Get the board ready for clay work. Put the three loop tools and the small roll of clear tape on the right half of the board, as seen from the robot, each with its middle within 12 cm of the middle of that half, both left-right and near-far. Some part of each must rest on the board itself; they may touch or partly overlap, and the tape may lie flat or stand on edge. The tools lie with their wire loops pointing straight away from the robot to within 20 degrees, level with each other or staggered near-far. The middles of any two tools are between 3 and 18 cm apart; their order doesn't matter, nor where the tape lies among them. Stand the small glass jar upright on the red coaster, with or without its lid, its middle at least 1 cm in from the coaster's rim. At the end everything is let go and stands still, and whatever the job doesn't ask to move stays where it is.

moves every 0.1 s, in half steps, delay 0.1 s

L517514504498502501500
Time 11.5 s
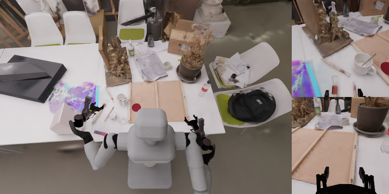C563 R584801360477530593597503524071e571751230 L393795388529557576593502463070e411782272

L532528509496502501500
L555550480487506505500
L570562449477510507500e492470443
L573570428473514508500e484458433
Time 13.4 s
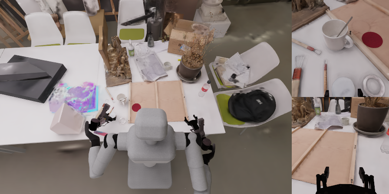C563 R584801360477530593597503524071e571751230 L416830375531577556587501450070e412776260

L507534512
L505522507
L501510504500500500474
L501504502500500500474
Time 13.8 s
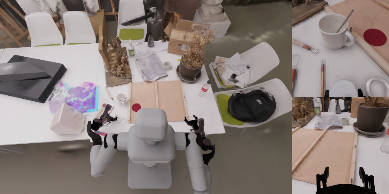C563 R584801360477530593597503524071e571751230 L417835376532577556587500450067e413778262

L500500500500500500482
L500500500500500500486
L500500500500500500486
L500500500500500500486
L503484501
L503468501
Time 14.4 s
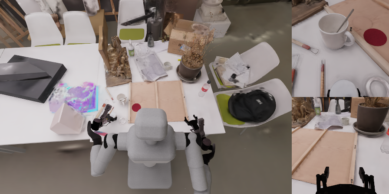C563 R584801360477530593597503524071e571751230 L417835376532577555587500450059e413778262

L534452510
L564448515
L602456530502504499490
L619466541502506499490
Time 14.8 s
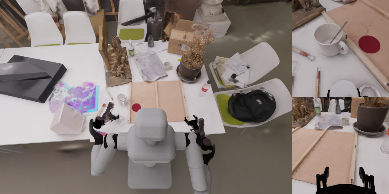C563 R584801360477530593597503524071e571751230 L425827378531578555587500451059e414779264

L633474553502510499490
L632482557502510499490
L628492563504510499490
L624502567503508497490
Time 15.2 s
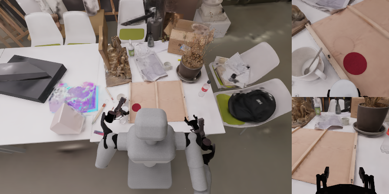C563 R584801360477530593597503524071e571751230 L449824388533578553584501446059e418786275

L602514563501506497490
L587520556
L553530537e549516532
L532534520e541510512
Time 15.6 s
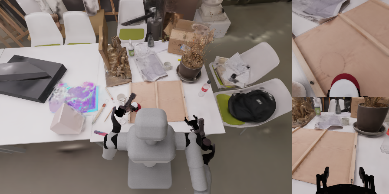C563 R584801360477530593597503524071e571751230 L468828399535577553583501444059e426792288

L512528508
L503520503
L501508502
hold
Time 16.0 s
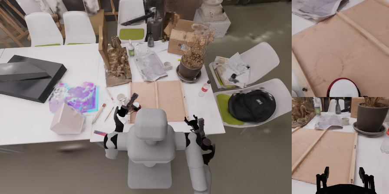C563 R584801360477530593597503524071e571751230 L471833400536577553582500443059e431793289

hold
hold
L498500501502500499514
L498500501502500499513
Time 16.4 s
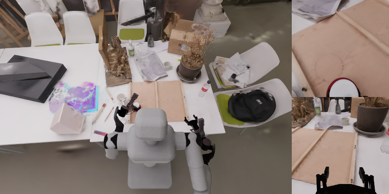C563 R584801360477530593597503524071e571751230 L471833401536577553582500443060e431793289

L500500500500500500510
hold
hold
hold
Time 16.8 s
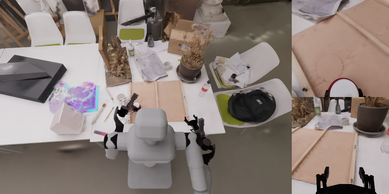C563 R584801360477530593597503524071e571751230 L471833401536577553582500443070e430793289

hold
L495474493
L493448488
L471418488499508498460
L452404487499516498460
L421410497494530502466
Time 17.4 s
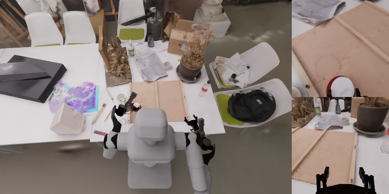C563 R584801360477530593597503524071e571751230 L468822397540577549580497440049e423790291

L411426499487544501485
L388442506483550507494
L387454504480552510500
L380466500480546514500
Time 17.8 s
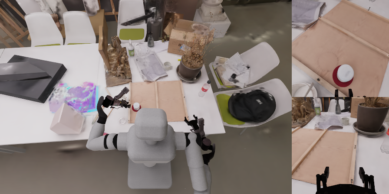C563 R584801360477530593597503524071e571751230 L453808394554581524555488417025e397774304

L372472497481538518500
L357490488488512524500
L350504480493490526500
L382526469497468520500e463426439
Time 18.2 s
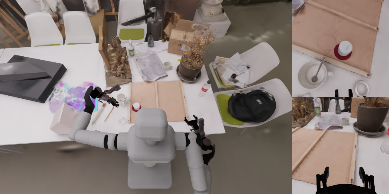C563 R584801360477530593597503524071e571751230 L428804392547588505540484410025e380747311

L401544466501450519500e464418426
L418566457500444522500
L436576459499442520500
L456588459497448519500
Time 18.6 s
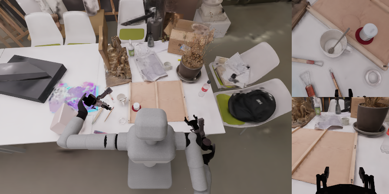C563 R584801360477530593597503524071e571751230 L410813388531592522571492430025e374734299

L466594464496454517500
L485586474497468510500
L495578483498480505500
L502558493498490501500
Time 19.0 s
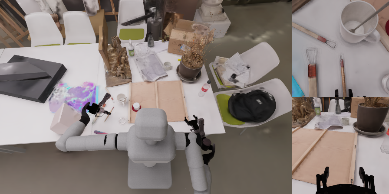C563 R584801360477530593597503524071e571751230 L404830383514595528589500454025e374735296

L502544495
L500520500
L500508500
hold
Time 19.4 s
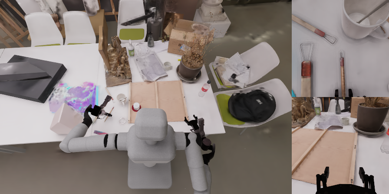C563 R584801360477530593597503524071e571751230 L404837382514595527590500457025e375742295

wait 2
L500504500503498501500
L500508500
L505508496500498500500
L504506499
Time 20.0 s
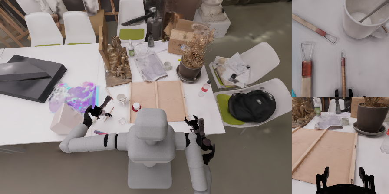C563 R584801360477530593597503524071e571751230 L404839382513595529591501458025e375742295

L501508497
L501510497
L500506500
L501504502
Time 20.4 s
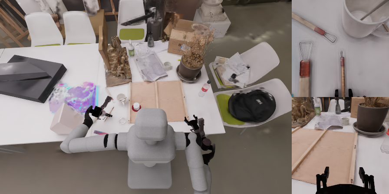C563 R584801360477530593597503524071e571751230 L404840382513595528591501458025e376743295

L498506501
L499508498
L499510498
L499514496
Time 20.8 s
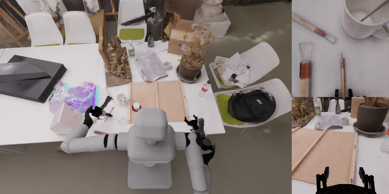C563 R584801360477530593597503524071e571751230 L404840383513595529591501458024e376744295

L500516494
L500500500500500500500
L500500500
hold
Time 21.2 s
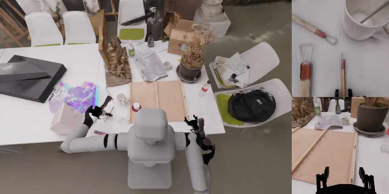C563 R584801360477530593597503524071e571751230 L405840383513595530591501458024e376744295

hold
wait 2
L500502500
L500502500500500500477
L500502500500500500477
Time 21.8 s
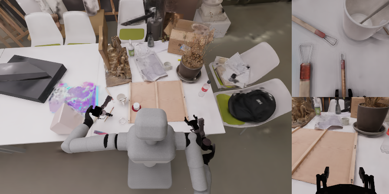C563 R584801360477530593597503524071e571751230 L405840384513595530591501458019e376745295

L498502501500500500487
L500502500
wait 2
L500482485497500499496
L501464470496498500496
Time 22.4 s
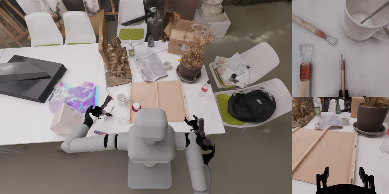C563 R584801360477530593597503524071e571751230 L405840383513595529591500458006e376743295

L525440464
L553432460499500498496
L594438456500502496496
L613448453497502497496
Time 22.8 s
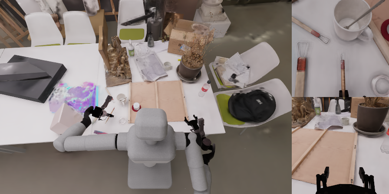C563 R584801360477530593597503524071e571751230 L412829376514595529592498461005e373730295

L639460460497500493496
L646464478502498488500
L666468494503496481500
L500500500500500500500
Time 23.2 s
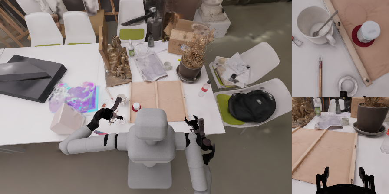C563 R584801360477530593597503524071e571751230 L437822369516595527593494464000e375741292

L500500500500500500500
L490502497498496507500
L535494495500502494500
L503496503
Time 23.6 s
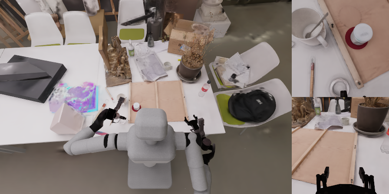C563 R584801360477530593597503524071e571751230 L440822368517595526593493465000e378748292

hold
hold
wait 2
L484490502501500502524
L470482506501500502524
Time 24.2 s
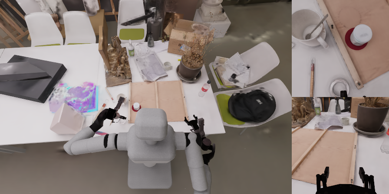C563 R584801360477530593597503524071e571751230 L440822368517595527593493464002e377747292

L437498514502500506520e474406510
L414520517503502507500e475386519
L401542516504502511500
L411552514504502509500
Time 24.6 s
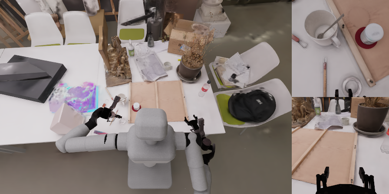C563 R584801360477530593597503524071e571751230 L428822372515594529593497463024e373733294

L434556507
L457556504501498502500e505546481
L484544502
L494534502
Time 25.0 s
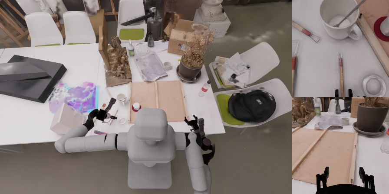C563 R584801360477530593597503524071e571751230 L417833373512594531592501462024e373733293

L501516502
L500506500
hold
hold
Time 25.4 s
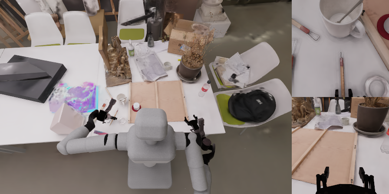C563 R584801360477530593597503524071e571751230 L417836373512594531593500462024e374737292

L498504501
L498508501
L497510499
L497510499
L498510501
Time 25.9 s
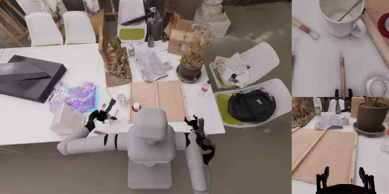C563 R584801360477530593597503524071e571751230 L416837373512594531593500462024e375738291

L500510500
L500510500
L500506500
L498506501
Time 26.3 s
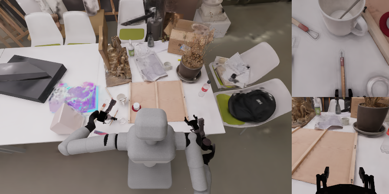C563 R584801360477530593597503524071e571751230 L416839373512594531593500462024e375740291

L498506501
L500508500
L500508500
L499508498
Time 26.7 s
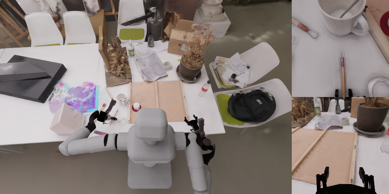C563 R584801360477530593597503524071e571751230 L416840374512594531593500462024e375741291

L497506499
L500500500
hold
hold
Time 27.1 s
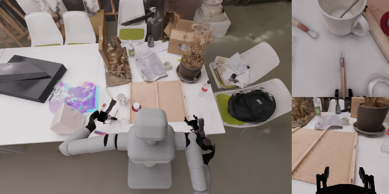C563 R584801360477530593597503524071e571751230 L416840374512594531593500462024e375742291

hold
hold
L500502500500500500489
L500504500500500500489
L500504500500500500489
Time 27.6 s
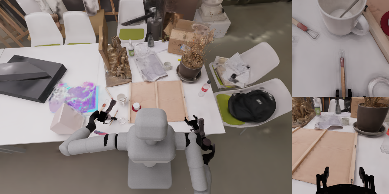C563 R584801360477530593597503524071e571751230 L416840374512594531593500463018e376742291

L498504501500500500495
L498504501500500500488
L498502501500500500490
hold
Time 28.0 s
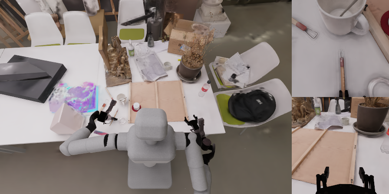C563 R584801360477530593597503524071e571751230 L417841374513594531593500462005e376742291

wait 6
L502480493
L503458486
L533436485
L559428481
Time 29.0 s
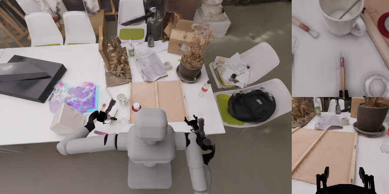C563 R584801360477530593597503524071e571751230 L417836372512594531593500464002e374738291

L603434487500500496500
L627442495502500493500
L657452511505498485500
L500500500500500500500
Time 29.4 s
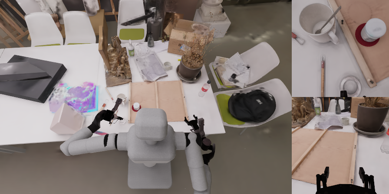C563 R584801360477530593597503524071e571751230 L435825369512595530594499465000e376744290

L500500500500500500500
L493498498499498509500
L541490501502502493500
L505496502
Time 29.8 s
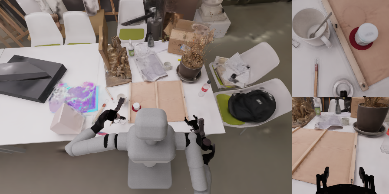C563 R584801360477530593597503524071e571751230 L439824369512595530594499466000e379751291

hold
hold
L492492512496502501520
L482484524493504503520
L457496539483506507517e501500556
